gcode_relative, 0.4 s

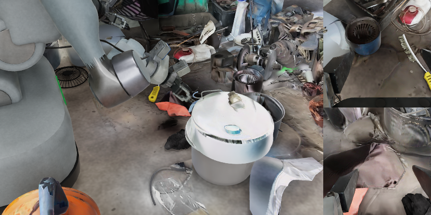R 465 -71 116, 73 -8 -68, -10 -100 1, 73. L 320 290 243, 61 43 -66, 58 -81 0, 86. Camera -50 -1047 904, 30 74 -60, 93 -37 0

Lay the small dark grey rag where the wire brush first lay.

T1 G91 G1 X-40.2 Y-10.2 Z-22.2 A0.0 B-3.6 C1.9 S88.9
T2 G91 G1 X0.0 Y0.0 Z0.0 A0.0 B0.0 C0.0 S86.4
